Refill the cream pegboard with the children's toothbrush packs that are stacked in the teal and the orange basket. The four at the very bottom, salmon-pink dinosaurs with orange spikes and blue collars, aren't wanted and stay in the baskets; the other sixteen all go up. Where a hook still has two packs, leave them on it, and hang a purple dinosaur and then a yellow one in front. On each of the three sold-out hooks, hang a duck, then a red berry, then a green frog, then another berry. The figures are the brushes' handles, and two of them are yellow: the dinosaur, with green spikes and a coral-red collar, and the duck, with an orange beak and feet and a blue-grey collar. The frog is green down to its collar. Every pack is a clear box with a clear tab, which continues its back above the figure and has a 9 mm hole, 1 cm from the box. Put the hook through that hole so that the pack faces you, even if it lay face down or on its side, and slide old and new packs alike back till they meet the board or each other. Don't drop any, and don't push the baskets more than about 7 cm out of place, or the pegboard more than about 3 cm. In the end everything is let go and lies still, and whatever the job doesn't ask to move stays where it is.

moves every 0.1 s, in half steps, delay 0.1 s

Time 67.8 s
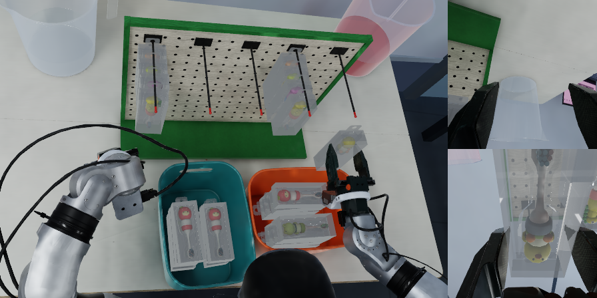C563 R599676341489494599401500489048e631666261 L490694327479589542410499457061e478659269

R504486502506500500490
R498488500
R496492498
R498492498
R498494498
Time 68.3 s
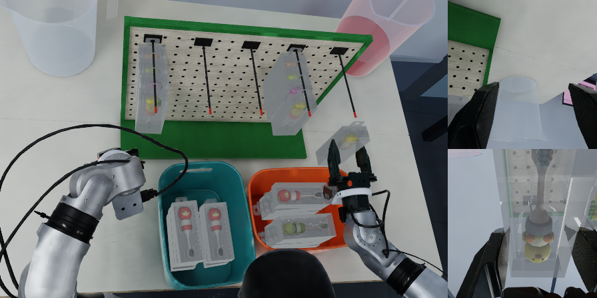C563 R600674342490492599401500490048e631666263 L490694327479589542410499457061e478659269

R498496500
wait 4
R500500504
R499502510
R499502516
R502500522
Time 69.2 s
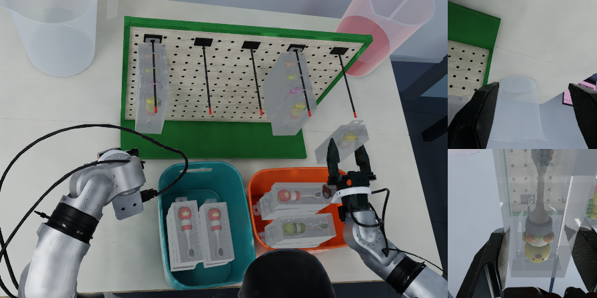C563 R599674343488491599401500488048e631666264 L490694327479589542410499457061e478659269

R504500524
R504500526
R503498532
R501496536
R501496556
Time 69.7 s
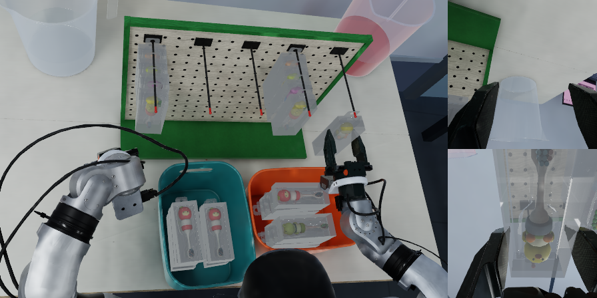C563 R598675348488491599401501488048e630666270 L490694327479589542410499457061e478659269

R500496572502504500490
R501498584
R501496586
R499498586500504500490
R503496589500506500490
